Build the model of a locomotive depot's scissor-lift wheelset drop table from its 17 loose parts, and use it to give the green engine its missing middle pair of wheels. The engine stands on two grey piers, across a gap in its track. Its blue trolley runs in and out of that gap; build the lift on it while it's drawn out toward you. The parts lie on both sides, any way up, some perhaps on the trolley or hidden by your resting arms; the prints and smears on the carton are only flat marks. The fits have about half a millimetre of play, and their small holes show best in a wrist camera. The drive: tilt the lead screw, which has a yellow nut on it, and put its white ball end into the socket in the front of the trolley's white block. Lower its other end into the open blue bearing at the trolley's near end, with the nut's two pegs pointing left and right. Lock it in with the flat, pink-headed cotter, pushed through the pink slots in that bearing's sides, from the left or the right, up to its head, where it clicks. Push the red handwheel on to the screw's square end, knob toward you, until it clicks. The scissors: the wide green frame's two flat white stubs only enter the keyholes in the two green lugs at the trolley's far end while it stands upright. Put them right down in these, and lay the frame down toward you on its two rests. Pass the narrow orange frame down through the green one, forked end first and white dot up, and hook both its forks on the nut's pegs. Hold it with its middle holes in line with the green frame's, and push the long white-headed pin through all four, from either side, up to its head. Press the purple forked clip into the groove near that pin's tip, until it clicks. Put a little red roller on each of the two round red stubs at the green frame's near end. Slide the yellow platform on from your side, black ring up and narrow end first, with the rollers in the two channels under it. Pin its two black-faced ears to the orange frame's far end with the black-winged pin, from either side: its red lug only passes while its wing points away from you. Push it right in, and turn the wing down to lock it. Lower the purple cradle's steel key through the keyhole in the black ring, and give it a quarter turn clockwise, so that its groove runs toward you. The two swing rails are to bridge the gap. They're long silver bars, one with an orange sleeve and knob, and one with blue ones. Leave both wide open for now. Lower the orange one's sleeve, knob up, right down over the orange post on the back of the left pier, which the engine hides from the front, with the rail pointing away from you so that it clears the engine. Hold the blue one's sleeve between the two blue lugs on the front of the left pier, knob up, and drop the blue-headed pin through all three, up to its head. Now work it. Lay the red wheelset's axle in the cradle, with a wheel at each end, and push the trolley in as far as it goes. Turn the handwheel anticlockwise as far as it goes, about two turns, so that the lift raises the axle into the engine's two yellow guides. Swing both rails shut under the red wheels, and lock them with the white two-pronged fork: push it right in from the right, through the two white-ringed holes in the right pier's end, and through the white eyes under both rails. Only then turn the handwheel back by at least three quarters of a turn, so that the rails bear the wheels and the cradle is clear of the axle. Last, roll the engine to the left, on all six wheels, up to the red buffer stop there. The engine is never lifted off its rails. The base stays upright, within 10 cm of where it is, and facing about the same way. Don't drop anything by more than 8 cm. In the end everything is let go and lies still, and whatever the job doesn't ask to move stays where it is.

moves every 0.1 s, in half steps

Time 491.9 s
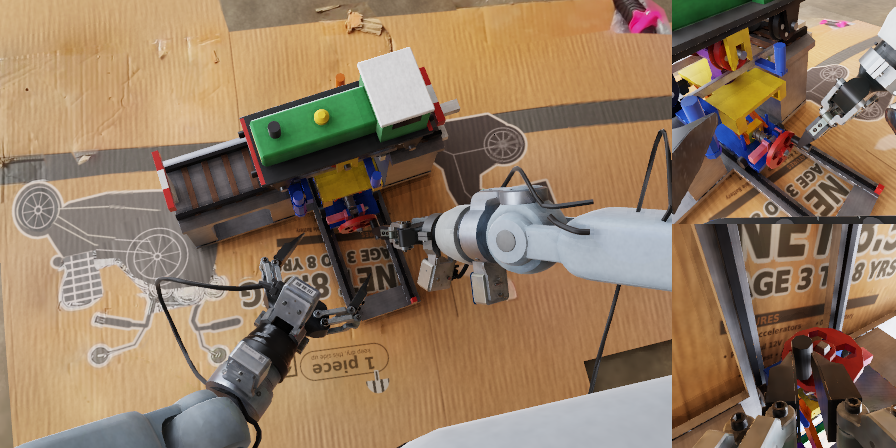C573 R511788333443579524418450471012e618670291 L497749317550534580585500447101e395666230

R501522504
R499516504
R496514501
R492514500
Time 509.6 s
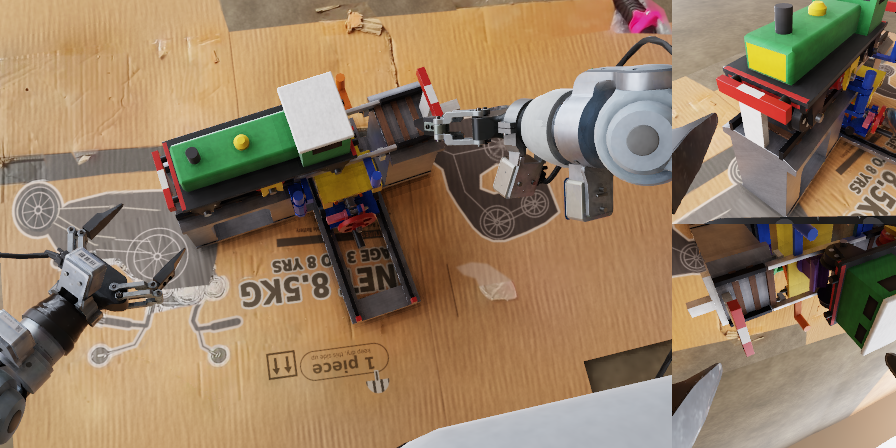C573 R529721351450577539413460470100e644637283 L439739324556529577581498442101e383643215

hold
hold
hold
hold
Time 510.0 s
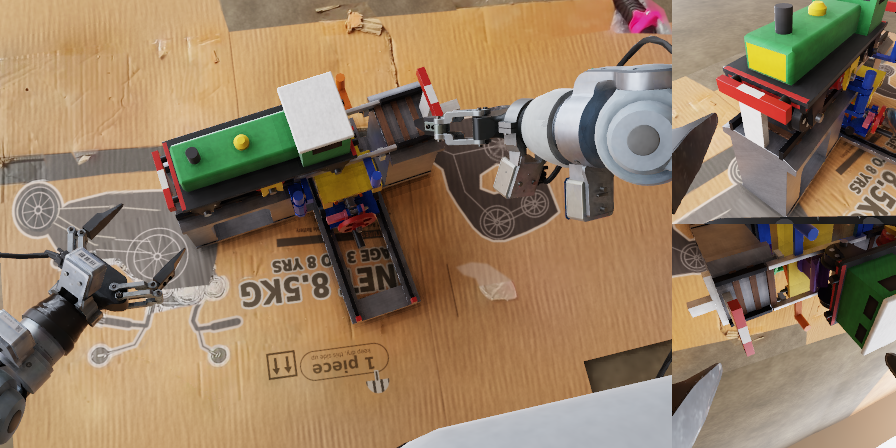C573 R529721351450577539413460470100e644637283 L439739324556529577581498442101e383643215

hold
hold
hold
hold
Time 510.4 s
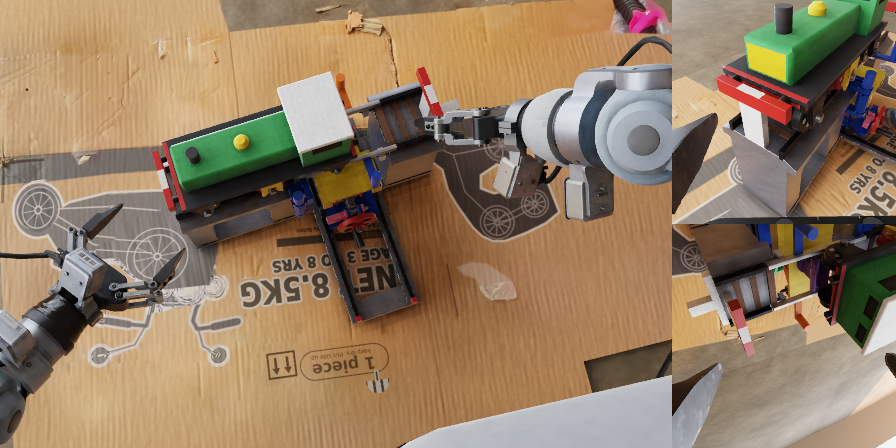C573 R529721351450577539413460470100e644637283 L439739324556529577581498442101e383643215

done
